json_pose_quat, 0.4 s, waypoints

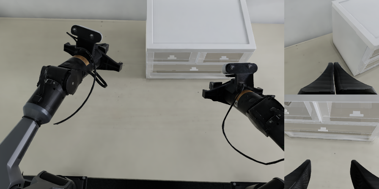R 299 -175 227, 67 17 -72, 12 -99 -11, 52. L 374 174 296, 79 -28 -54, -35 -94 -2, 0. Camera -49 46 897, 42 2 -91, 4 -100 -1
{"right": {"position": [0.299, -0.175, 0.227], "rotation": [0.075, -0.927, -0.035, -0.367], "gripper": 0.052}, "left": {"position": [0.374, 0.174, 0.296], "rotation": [0.075, 0.863, -0.161, 0.472], "gripper": 0.000}}

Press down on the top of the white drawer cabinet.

{"right": {"position": [0.361, -0.049, 0.186], "rotation": [0.000, -0.930, -0.003, -0.366]}, "left": {"position": [0.511, 0.069, 0.283], "rotation": [0.122, 0.863, -0.254, 0.420]}}
